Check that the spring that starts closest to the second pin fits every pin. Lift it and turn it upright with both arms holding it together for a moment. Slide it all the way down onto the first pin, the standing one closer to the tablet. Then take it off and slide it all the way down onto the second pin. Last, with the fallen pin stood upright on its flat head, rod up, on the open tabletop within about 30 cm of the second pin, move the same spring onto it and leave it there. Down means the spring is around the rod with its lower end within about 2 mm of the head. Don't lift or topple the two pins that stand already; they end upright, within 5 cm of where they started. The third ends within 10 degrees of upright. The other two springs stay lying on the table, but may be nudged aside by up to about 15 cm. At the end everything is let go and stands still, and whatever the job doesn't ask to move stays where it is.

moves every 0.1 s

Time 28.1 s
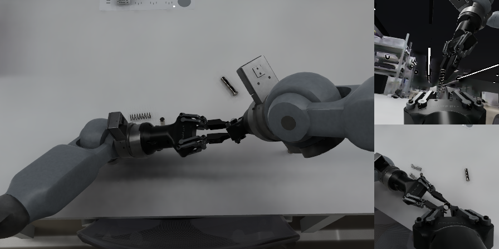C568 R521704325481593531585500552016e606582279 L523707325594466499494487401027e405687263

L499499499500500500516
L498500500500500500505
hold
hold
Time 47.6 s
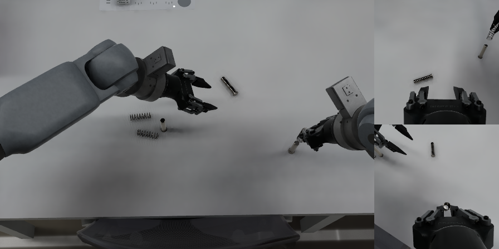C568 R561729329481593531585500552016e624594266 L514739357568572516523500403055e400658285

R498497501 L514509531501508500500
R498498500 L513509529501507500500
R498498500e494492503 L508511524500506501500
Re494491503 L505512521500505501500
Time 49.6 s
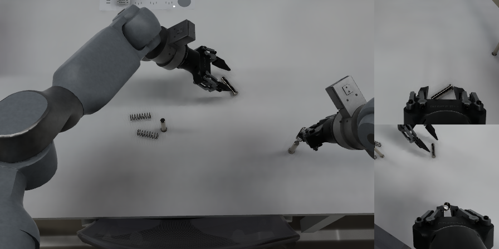C568 R561728330481593531585500552016e621591267 L526748373571571502502501400056e435659298

hold
hold
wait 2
L499502501
L499505501
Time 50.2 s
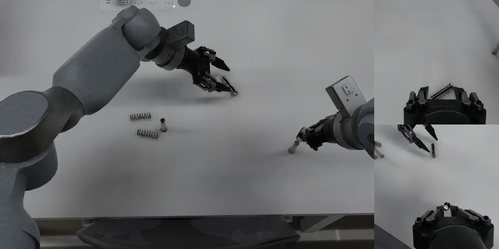C568 R561728330481593531585500552016e621591267 L525749373571571502502501400056e436659298

L500507501
L501507501
L500506502
L499505501
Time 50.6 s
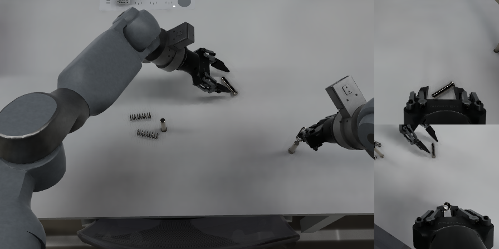C568 R561728330481593531585500552016e621591267 L525751374571571502502501400056e439660298

L500505500500500500495
L501506500500500499495
L501506499
L500506500
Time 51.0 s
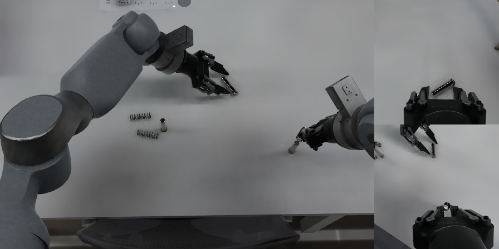C568 R561728330481593531585500552016e621591267 L525754374571571502502501400052e441661297

L501504501
L502504500
L501503500
L501502500
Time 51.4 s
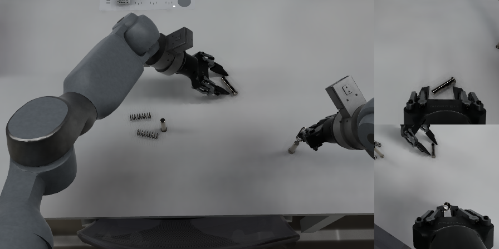C568 R561728330481593531585500552016e621591267 L525755374571570502502501400052e442662297

L501502500
L502502499
L501503499
L500500500
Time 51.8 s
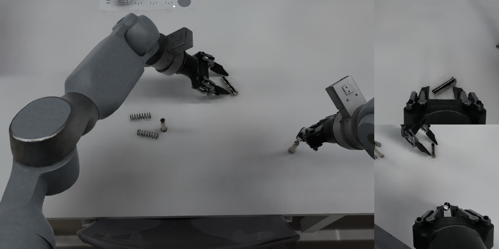C568 R561728330481593531585500552016e621591267 L525756374571570502502501400052e443662297

hold
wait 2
L500500500500500500491
L500500500500500500491
L500500500500500500482
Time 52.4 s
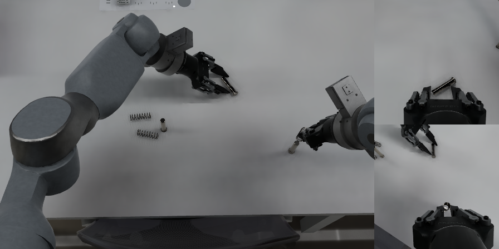C568 R561728330481593531585500552016e621591267 L525756374571570502502501400043e444662297

L500500500500500500482
L500501501500500500482
L500501501500500500482
L500501500500500500483
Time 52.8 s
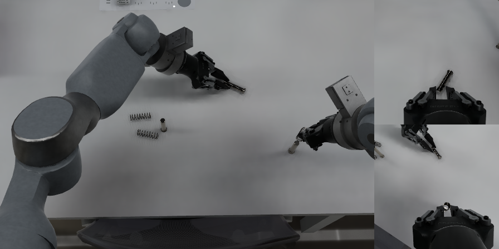C568 R561728330481593531585500552016e621591267 L525756374571570502502501400019e444662297

L500500500500500500486
L500500500500500500488
L499500500500500500489
L499500500500500500494
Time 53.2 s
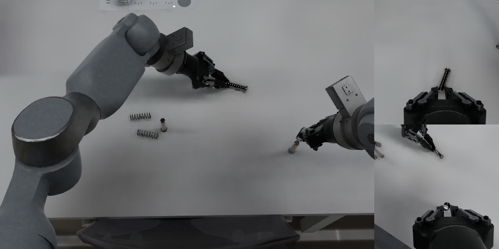C568 R561728330481593531585500552016e621591267 L525756374571570502502501400015e444662297

L499500500500500500494
L500500500500500500494
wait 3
L500493499
L499487499501500501490
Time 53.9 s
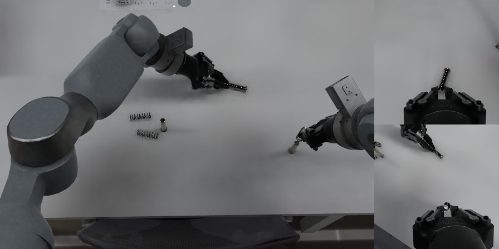C568 R561728330481593531585500552016e621591267 L524755374571571502503501400015e441661297

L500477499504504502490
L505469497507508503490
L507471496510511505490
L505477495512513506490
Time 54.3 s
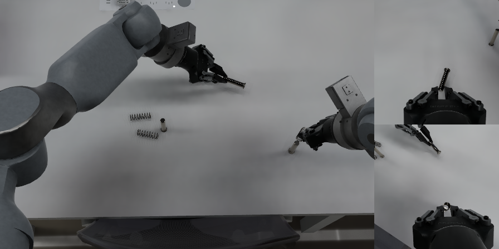C568 R561728330481593531585500552016e621591267 L523747373566575503492511401014e432655299

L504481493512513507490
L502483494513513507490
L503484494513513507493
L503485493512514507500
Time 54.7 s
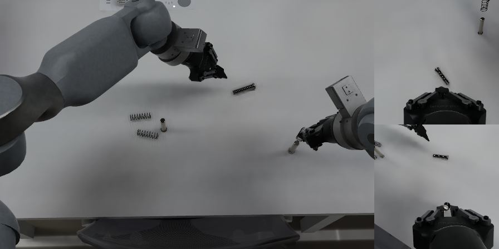C568 R561728330481593531585500552016e621591267 L523742371558581506472527408000e426649300

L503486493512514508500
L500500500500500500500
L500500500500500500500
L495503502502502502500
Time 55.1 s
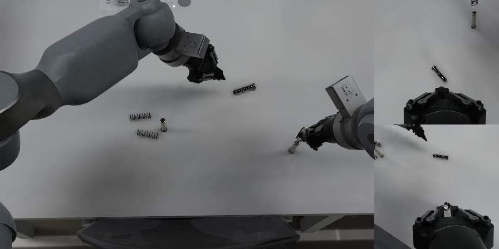C568 R561728330481593531585500552016e621591267 L521742370555583507467529410000e425646301

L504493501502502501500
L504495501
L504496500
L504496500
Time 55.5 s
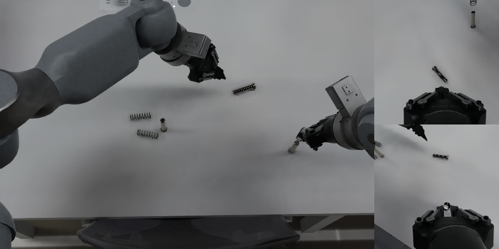C568 R561728330481593531585500552016e621591267 L521741370555583507465531411000e425645301

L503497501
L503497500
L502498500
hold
